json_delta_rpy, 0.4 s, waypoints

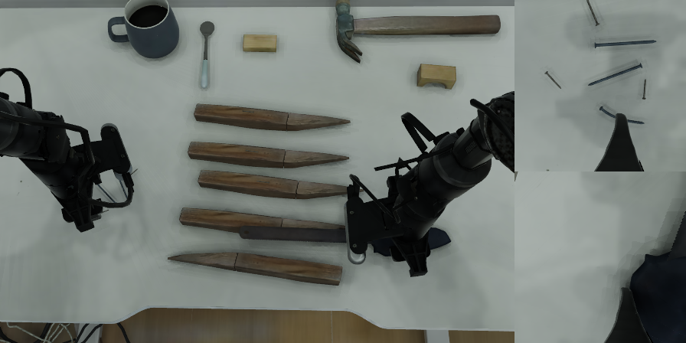R 250 -184 18, 0 0 -100, 99 14 0, 46. L 302 285 56, 0 0 -100, -92 -38 0, 49. Camera -5 0 842, 41 3 -91, 0 -100 -3

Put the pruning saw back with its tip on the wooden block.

{"right": {"position": {"x": -0.6, "y": -0.4, "z": 10.6}, "grip": 0.01}}
